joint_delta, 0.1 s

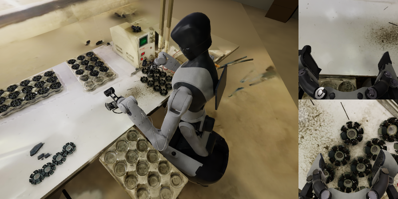R joints -65 -71 82 -108 -66 -6 87, 487 -217 132, 51 18 -84, 37 -93 2, 103. L joints 80 -54 -111 -124 38 -5 -77, 456 349 297, 77 -20 -61, -25 -97 0, 121. Camera -111 800 1182, 31 -53 -79, -87 -50 0

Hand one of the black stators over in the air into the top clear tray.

R638604349612614548509499
